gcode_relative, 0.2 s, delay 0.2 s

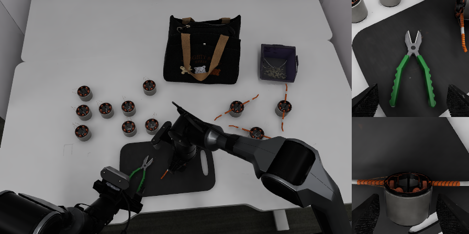R 275 19 36, -2 -2 -100, 77 -63 -1, 62. L 210 184 41, 58 -38 -72, -54 -84 0, 72. Camera -3 56 897, 44 -2 -90, -7 -100 -1

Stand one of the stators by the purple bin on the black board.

T1 G91 G1 X0.3 Y-0.4 Z0.1 A0.0 B0.0 C0.0 S63.3
T2 G91 G1 X0.0 Y0.0 Z0.0 A0.0 B0.0 C0.0 S72.1
